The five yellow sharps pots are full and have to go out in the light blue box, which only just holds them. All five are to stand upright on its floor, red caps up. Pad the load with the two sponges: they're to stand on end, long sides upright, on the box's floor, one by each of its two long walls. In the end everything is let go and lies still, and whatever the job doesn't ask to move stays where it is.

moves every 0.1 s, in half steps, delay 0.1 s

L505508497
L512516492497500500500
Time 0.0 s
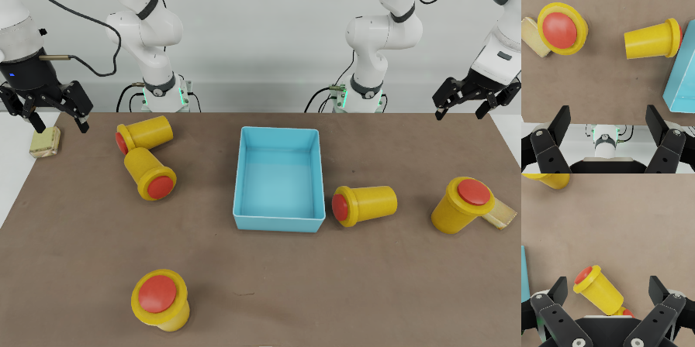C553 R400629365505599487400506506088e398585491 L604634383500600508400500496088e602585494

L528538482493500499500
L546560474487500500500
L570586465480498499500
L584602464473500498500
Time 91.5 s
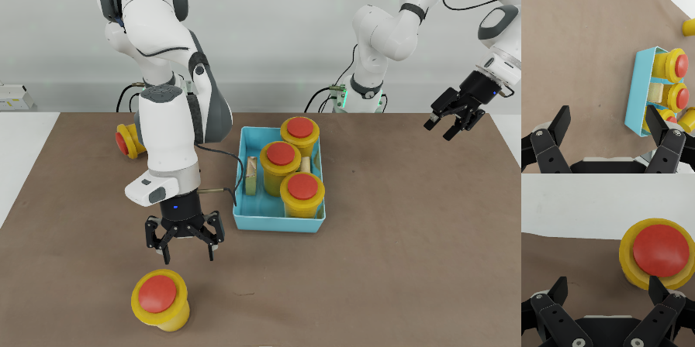C553 R459672312505585448400504497087e424610460 L605659394450581468418444488088e662609532

R408494414491540508500
R428492433492530506500
R442490448492522506500
R456488465495516506500
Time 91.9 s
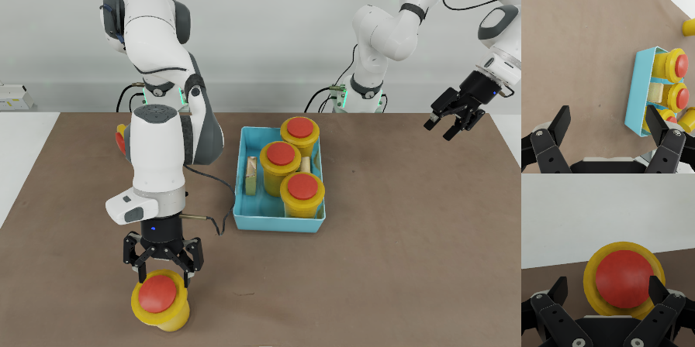C553 R449674302495583445401502512087e425619454 L605659394450581468418444488088e662609532

R464484477498514506500
R469484484498512506500
R471482488499512504500
R471484488497510503500
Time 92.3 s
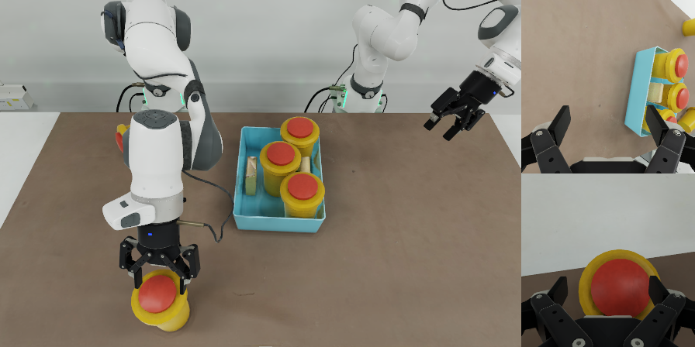C553 R448674300493583445401501514087e425622452 L605659394450581468418444488088e662609532

R468486488497510503500
R472490489497508503500
R482496493499506502500
R495500496
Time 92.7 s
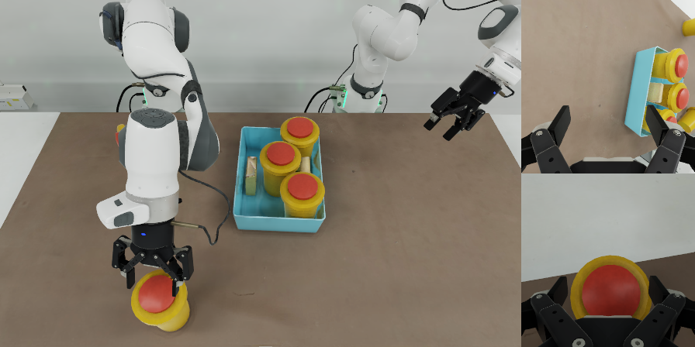C553 R444672298490582444402500517087e424623451 L605659394450581468418444488088e662609532

hold
R504500501
R503500503
R503500503
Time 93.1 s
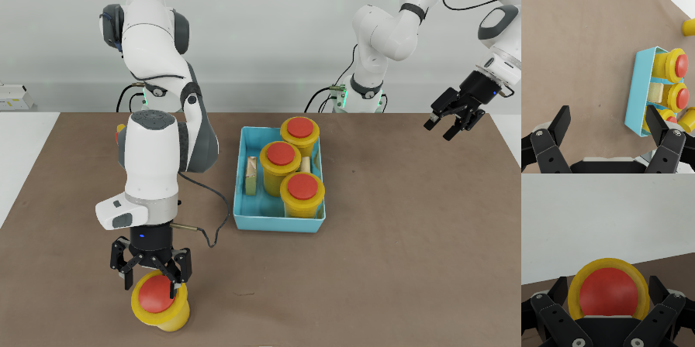C553 R444672298489582444402500519087e424623451 L605659394450581468418444488088e662609532

R503500503
hold
hold
hold
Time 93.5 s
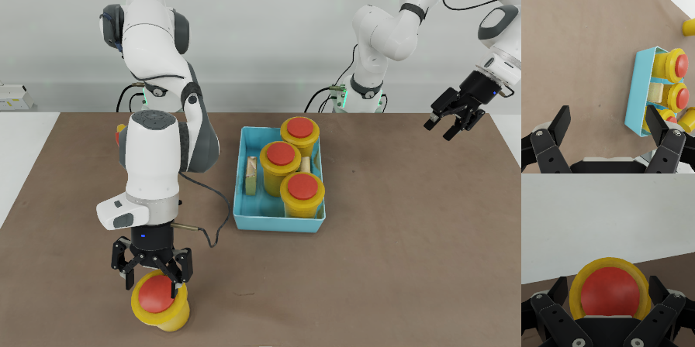C553 R444672298489582444402500518087e424624451 L605659394450581468418444488088e662609532

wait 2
R497506503
R497516503
R496532505
R496550505
R497554503
R499554502
R500542500
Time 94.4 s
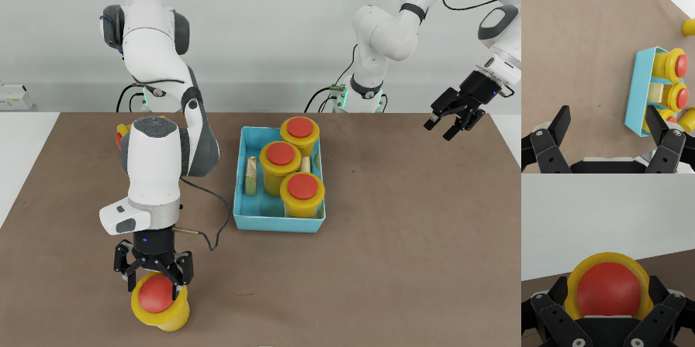C553 R444678298489583445402500518087e424624451 L605659394450581468418444488088e662609532

R502530501
R502518501
R500510503
R500506503
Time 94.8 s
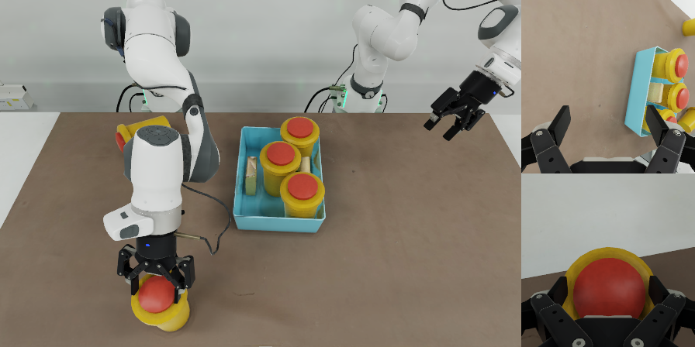C553 R444682298489583445402500518087e425625450 L605659394450581468418444488088e662609532

R500506503
R500506503
R500506503
R500506503
R500504506
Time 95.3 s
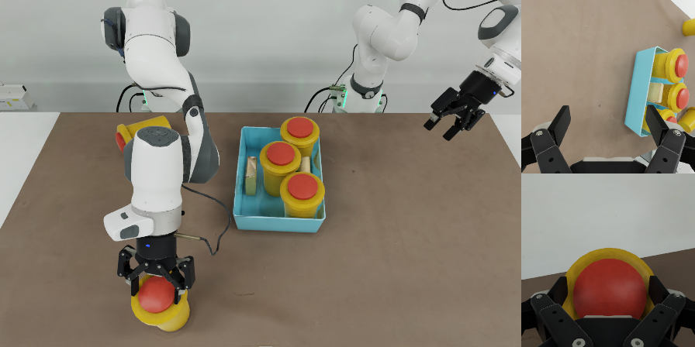C553 R444682298490582444402500518087e425625450 L605659394450581468418444488088e662609532

R500498506
R499496504
R496494505
R495494503
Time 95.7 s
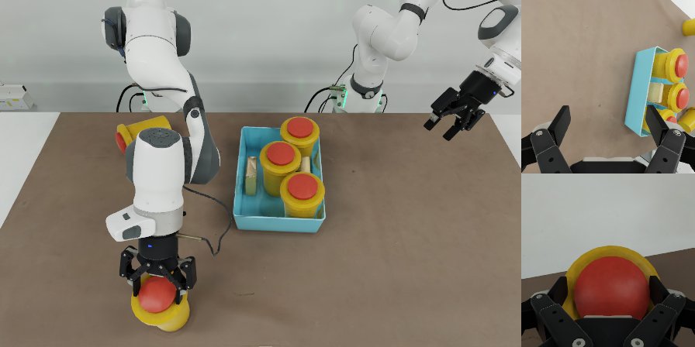C553 R444683298490582444402500518087e425625451 L605659394450581468418444488088e662609532

R495496503
hold
hold
hold
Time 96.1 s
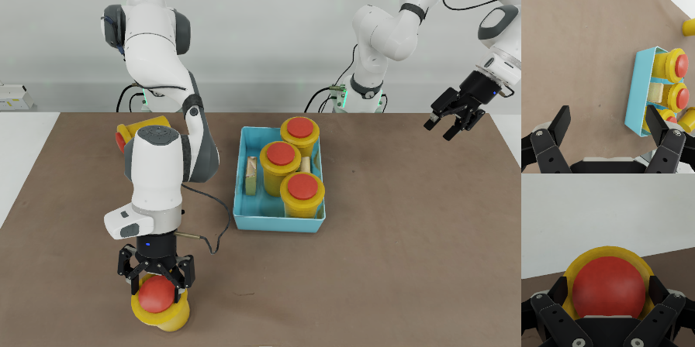C553 R444682299490582444402500518087e425624451 L605659394450581468418444488088e662609532

hold
hold
hold
R501500498500500500460
R501500498500500500460
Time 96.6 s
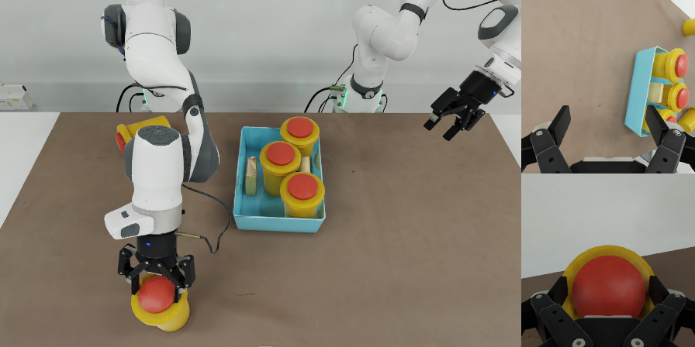C553 R444682299490582444402500518087e425624451 L605659394450581468418444488088e662609532

R501500498500500500460
R501500498500500500460
R501500498500500500460
R501500498500500500460
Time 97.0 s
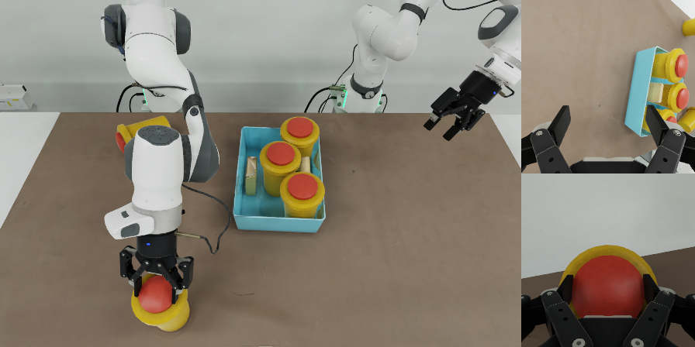C553 R444682299490582444402500518076e425623451 L605659394450581468418444488088e662609532

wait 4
R501488498
R501476498
R511444512
R519412524
R543388560
R564376591
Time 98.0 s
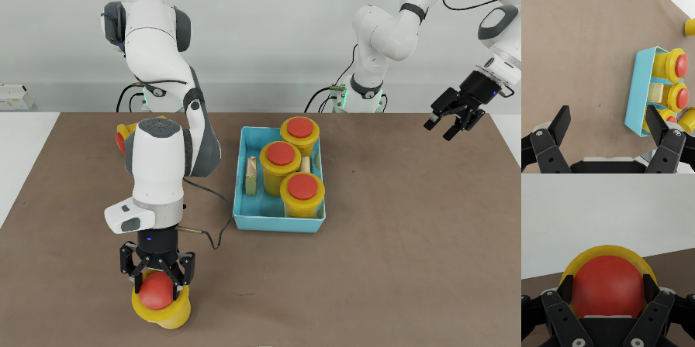C553 R446676300490582444402500518076e426621453 L605659394450581468418444488088e662609532

R579384623503498500490
R587400645504496498490
R585416657505494497490
R582428662507492495490
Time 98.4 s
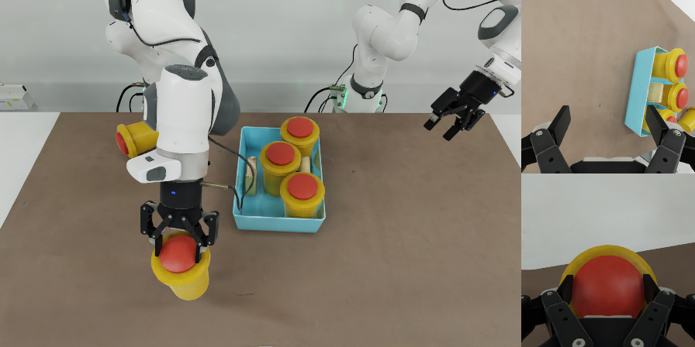C553 R459658313490581442401500517076e428609464 L605659394450581468418444488088e662609532

R581438664507490495490
R582442665507488495490
R587452666507486495490
R591460667507486495490
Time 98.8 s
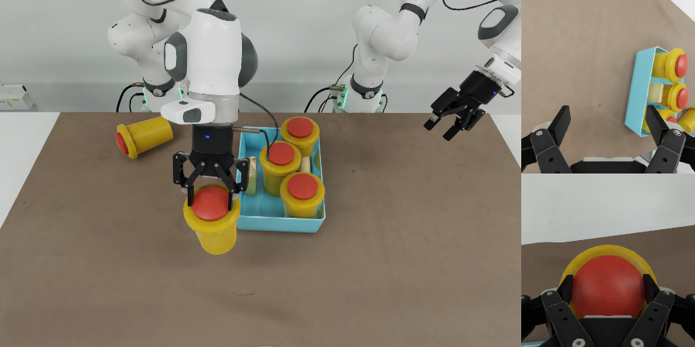C553 R474647335494582443401501513076e427596480 L605659394450581468418444488088e662609532

R589482660505488494490
R586500652504488495490
R565530621503490497490
R544552593503492497490
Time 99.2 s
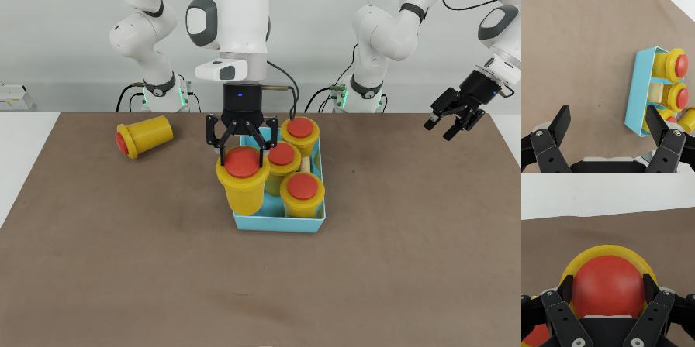C553 R489644357498583445400503507076e422589491 L605659394450581468418444488088e662609532

R521552555500494497490
R509542529498494496490
R503520515497496497490
R502502510
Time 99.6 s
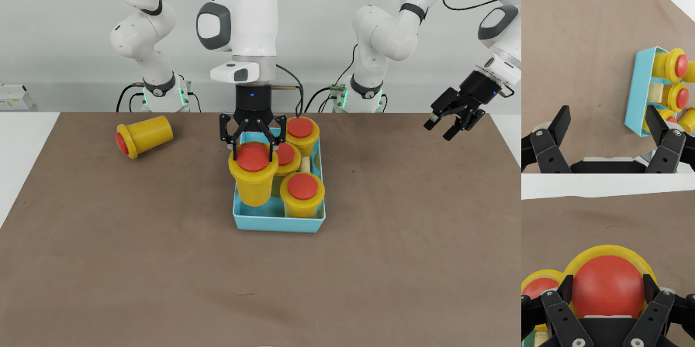C553 R493652365499584446400502506076e421587494 L605659394450581468418444488088e662609532

R502490507
R503486508498496496490
R505486507498496496490
R505488507498496496490
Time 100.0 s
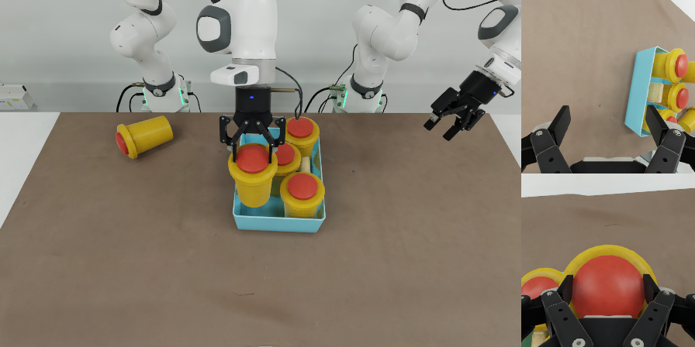C553 R493653365499584446400502506076e420587494 L605659394450581468418444488088e662609532

R503490508
R502494507
R500498503
hold
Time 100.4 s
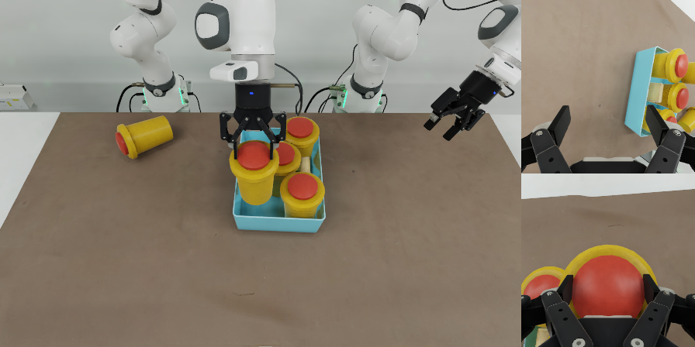C553 R493652366501584446400504505076e419587495 L605659394450581468418444488088e662609532

R498502496
R498502496
hold
hold
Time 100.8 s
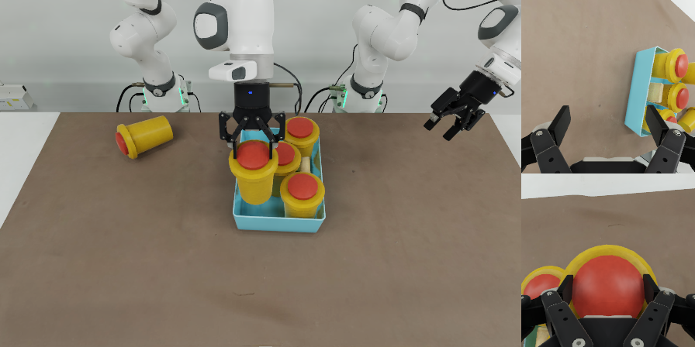C553 R493652367501584446400505505076e419586495 L605659394450581468418444488088e662609532

hold
hold
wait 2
R503508497
R503518497
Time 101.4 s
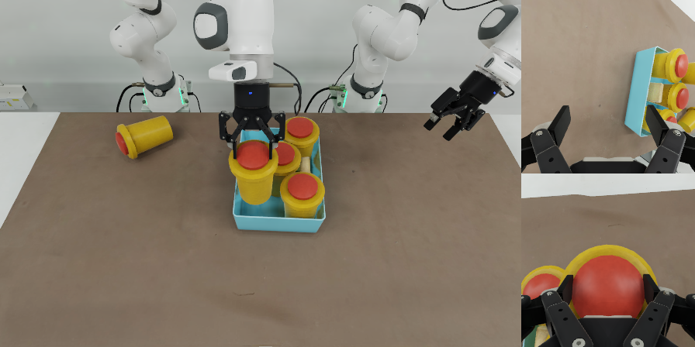C553 R493652367501584446400504504076e419586495 L605659394450581468418444488088e662609532

R503542497
R503566497
R504584495
R502592494
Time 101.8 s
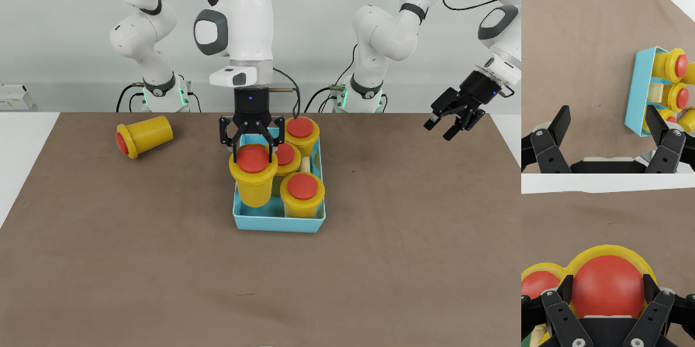C553 R493657367502584446400503502076e419587495 L605659394450581468418444488088e662609532

R504588495
R504582495498506499490
R504572495500506497490
R504564495500506497490
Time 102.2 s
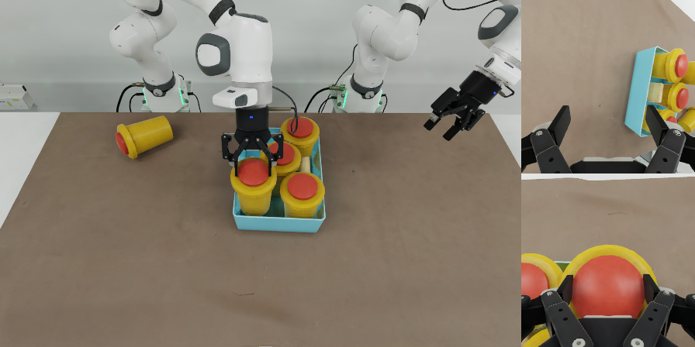C553 R493670367501584446400503501076e422588493 L605659394450581468418444488088e662609532

R504552495498506499490
R507544495497506500490
R513534498496506502490
R514526499495506503490
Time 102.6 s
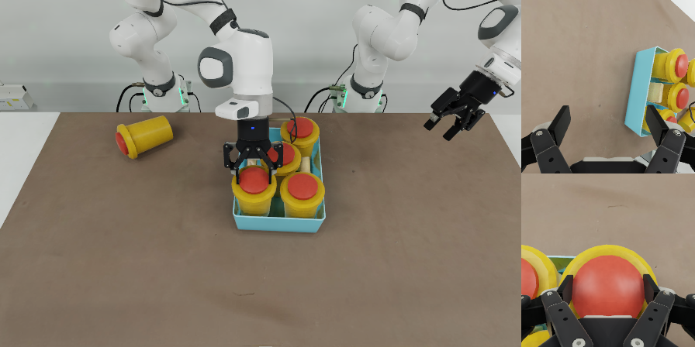C553 R493678367501584445400502501076e424589491 L605659394450581468418444488088e662609532

R516520500496508502490
R514514499496508499490
R513510498497506497490
R507506495498506499490
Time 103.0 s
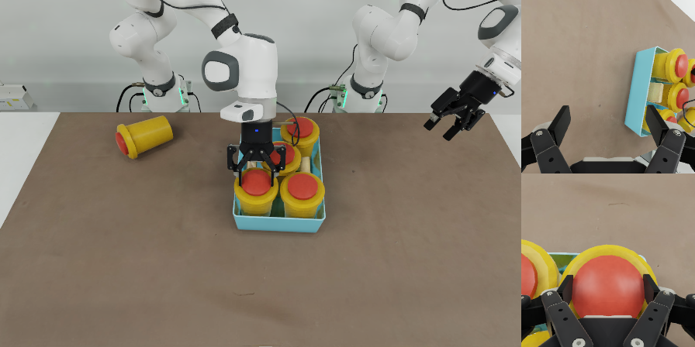C553 R495680368499583444400500501076e425590491 L605659394450581468418444488088e662609532

R505504494500506497490
R504504495500506497490
R504504495500506497490
R504504495498506499490
R504502495
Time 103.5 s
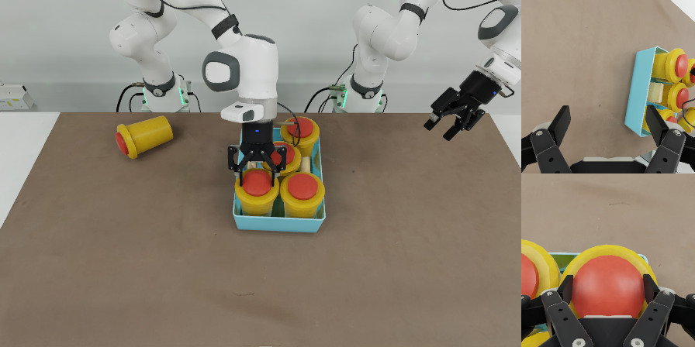C553 R495681368499583444400501502076e426590491 L605659394450581468418444488088e662609532

R502502494
R502502494
R501500493
R500500494
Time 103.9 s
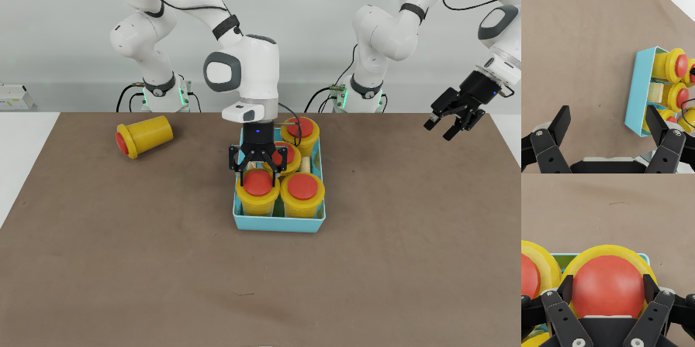C553 R496681368499583444400501504076e426590491 L605659394450581468418444488088e662609532

R498500496
hold
hold
hold
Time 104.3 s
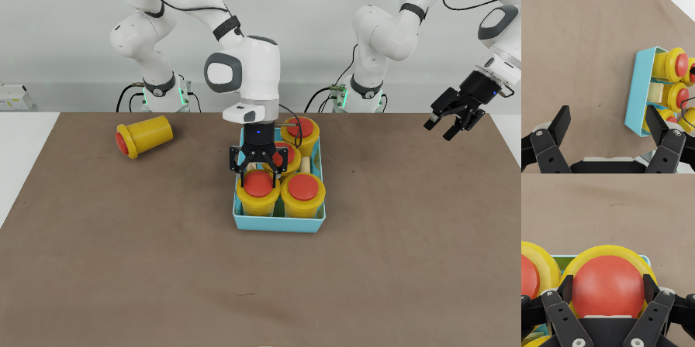C553 R496681367499583444400501504076e427591490 L605659394450581468418444488088e662609532

hold
R497500500500500500514
R497500500500500500512
R497500500500500500512
R499500502500500500508
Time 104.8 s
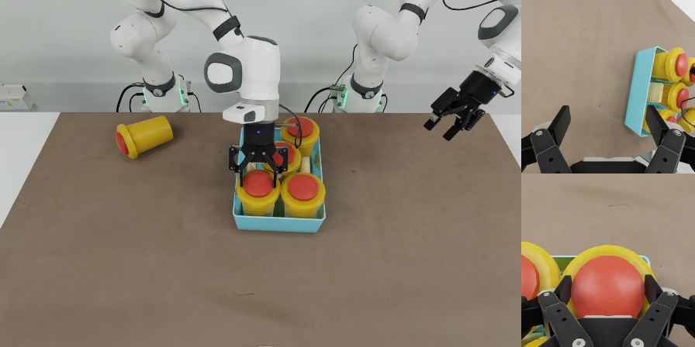C553 R496681367499582443400501504084e427591490 L605659394450581468418444488088e662609532

hold
R502500504
R502500504
R502500504
R502500504
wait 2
R500488503
R500476503
R478456513507502495500
R452438525512504489500
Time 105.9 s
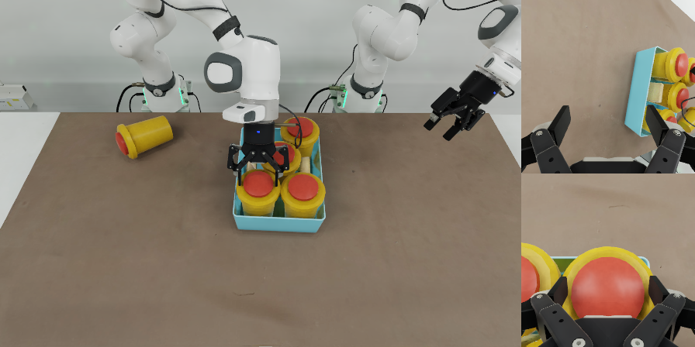C553 R496680366498582443400501504087e426590491 L605659394450581468418444488088e662609532

R407444550524510478500
R369460573534510466500
R344484593544512458500
R337500605549512455500
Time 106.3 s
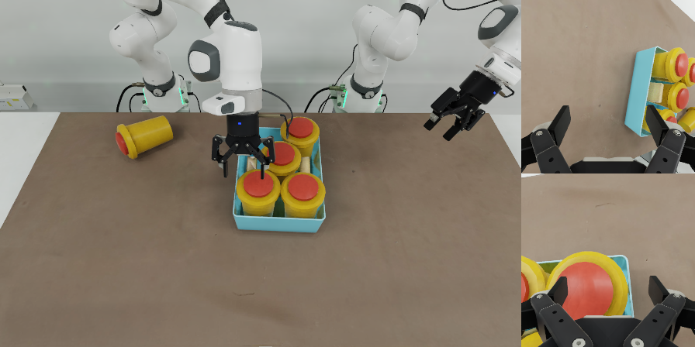C553 R484673369503587451401510512087e418587494 L605659394450581468418444488088e662609532

R340508610552516452500
R351512610554516452500
R359514606557518449500
R366514601560520449500
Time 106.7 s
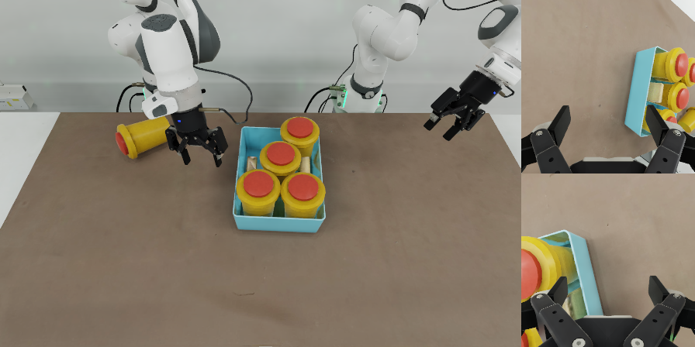C553 R459675381518595475408525529087e402582503 L605659394450581468418444488088e662609532

R371514592561522450500
R378512588560522451500
R383510581560520454500
R387508574560520454500
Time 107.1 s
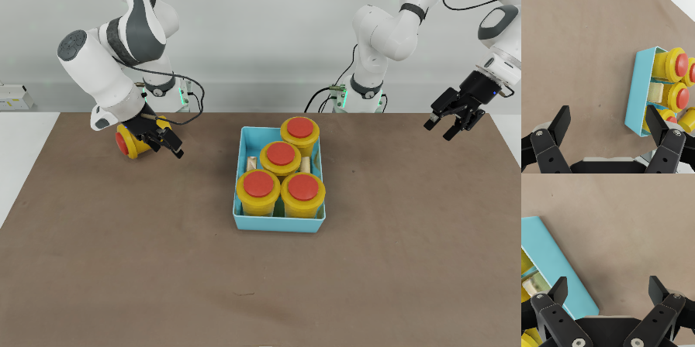C553 R435679395537593504420530552087e394582505 L605659394450581468418444488088e662609532

R389506563559520458500
R386510550558518463500
R384518543557516467500
R381524538557514470500
